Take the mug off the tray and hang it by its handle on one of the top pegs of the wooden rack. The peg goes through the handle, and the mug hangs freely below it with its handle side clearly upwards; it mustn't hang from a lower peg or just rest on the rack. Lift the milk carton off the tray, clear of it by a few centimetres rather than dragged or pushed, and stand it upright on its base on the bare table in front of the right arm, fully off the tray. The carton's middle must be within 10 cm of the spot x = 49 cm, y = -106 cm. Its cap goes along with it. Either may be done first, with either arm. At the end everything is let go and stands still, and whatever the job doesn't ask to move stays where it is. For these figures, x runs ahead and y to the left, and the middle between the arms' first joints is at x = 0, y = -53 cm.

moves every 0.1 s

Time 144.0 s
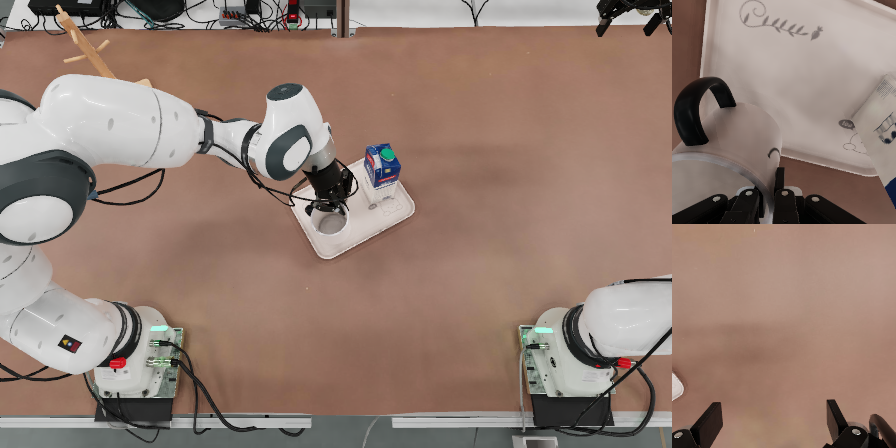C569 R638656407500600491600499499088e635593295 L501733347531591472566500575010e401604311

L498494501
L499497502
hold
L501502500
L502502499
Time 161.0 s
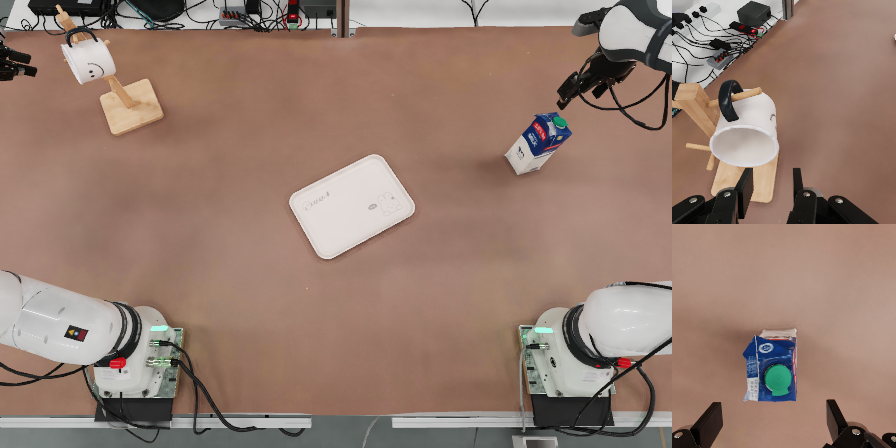C569 R635694398500600499594500533088e635591283 L329674413553577535553503415037e360592291

hold
hold
hold
hold
hold
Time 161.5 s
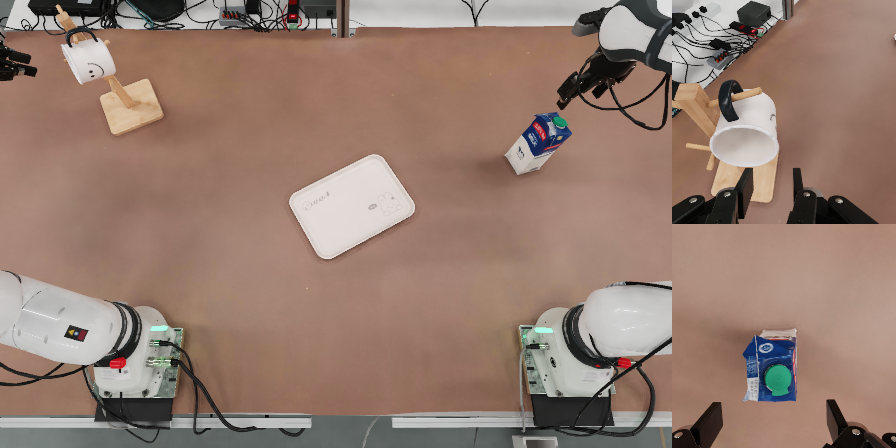C569 R635694398500600499594500533088e635591283 L329674413553577535553503415037e360592291

hold
hold
hold
hold
hold
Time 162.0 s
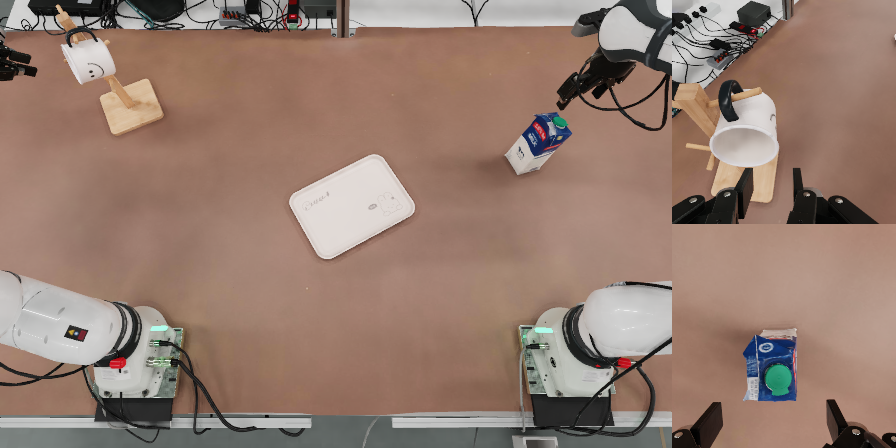C569 R635695397500600499594500533088e635591283 L329674413553577535553503415037e360592291

done
